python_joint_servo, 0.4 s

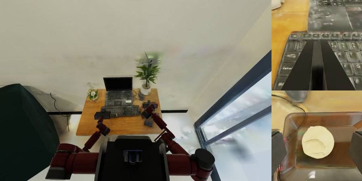R joints 150 -116 55 39 -4 -73 -138, 604 -162 86, 58 2 -81, 3 -100 0, 70. L joints -88 -94 130 -106 42 66 -45, 530 313 62, 82 5 -57, 7 -100 1, 0. Camera -88 3 1211, 62 -2 -78, 1 -100 3
right.servo_j([2.623, -2.032, 0.963, 0.679, -0.075, -1.281, -2.406])
right.gripper.move(0.070)
left.servo_j([-1.528, -1.648, 2.272, -1.854, 0.737, 1.145, -0.784])
left.gripper.move(0.000)

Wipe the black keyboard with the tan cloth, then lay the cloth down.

right.servo_j([2.646, -2.049, 0.948, 0.475, -0.066, -1.108, -2.380])
left.servo_j([-1.523, -1.648, 2.253, -1.786, 0.752, 1.083, -0.821])
